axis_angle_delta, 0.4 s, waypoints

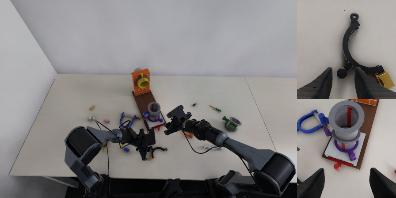R 279 -57 162, 53 47 -71, 65 -76 -2, 60. L 185 44 27, 6 -47 -88, -99 -14 0, 28. Camera -117 41 929, 57 2 -82, 3 -100 0

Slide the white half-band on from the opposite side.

right position: 0.0 0.0 0.0; rotation: 0.45 -0.31 -0.84 0.1; gripper: 6.0
left position: 0.4 -0.5 0.0; rotation: -0.87 -0.27 -0.41 0.8; gripper: 2.8
